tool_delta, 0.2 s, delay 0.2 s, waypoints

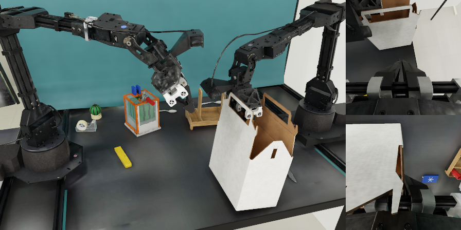R 204 462 777, 6 100 6, -25 -4 97, 2. L 43 337 627, 59 80 -1, 9 -8 -99, 0. Camera 627, 0 49 87, 100 0 0

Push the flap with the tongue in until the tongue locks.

R505495495497493500498 L521507487508499502500
